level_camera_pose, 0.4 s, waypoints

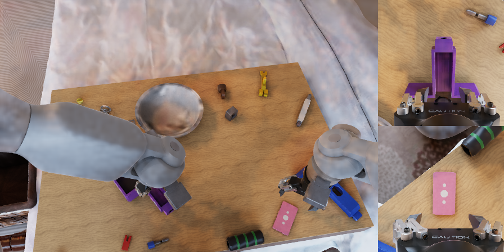R 300 837 269, 0 100 -2, -87 0 50, 81. L -103 806 309, -17 96 21, -77 0 -64, 54. Camera 977, 0 85 53, 100 0 0
R575709317500600498413500550081 L474702327483596521423500436054

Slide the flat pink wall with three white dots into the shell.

R575723317499600500413499549062
